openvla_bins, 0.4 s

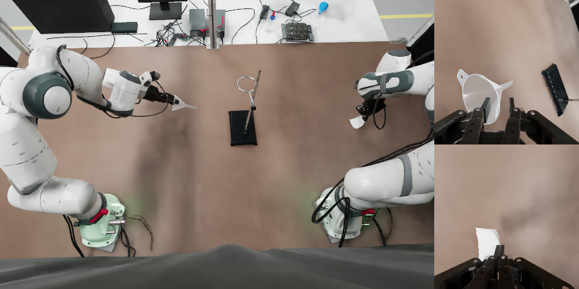R 722 -131 1095, 17 60 79, 98 -17 -8, 1. L -221 -221 1169, 71 19 67, 68 6 -73, 33. Camera 1054, 0 -40 -91

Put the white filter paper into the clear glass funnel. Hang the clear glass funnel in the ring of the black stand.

128 128 128 128 128 128 0 128 128 127 129 128 127 0
